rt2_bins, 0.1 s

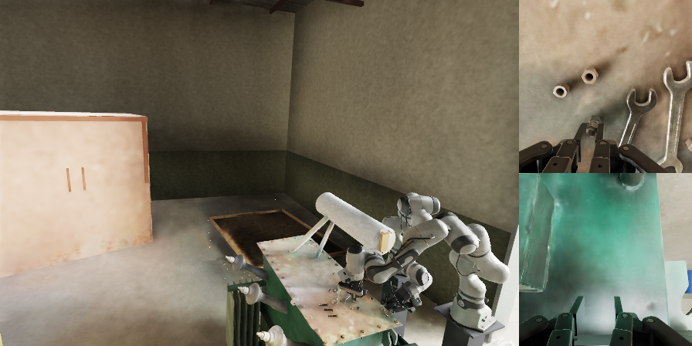R 385 61 -60, 93 9 -35, -10 100 0, 35. L 566 20 27, -17 -13 -98, 61 -79 0, 15. Camera 1491 1113 1097, -31 -92 -26, -95 32 0

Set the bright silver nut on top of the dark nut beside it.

0 128 128 128 128 128 128 152 128 128 127 128 128 128 254
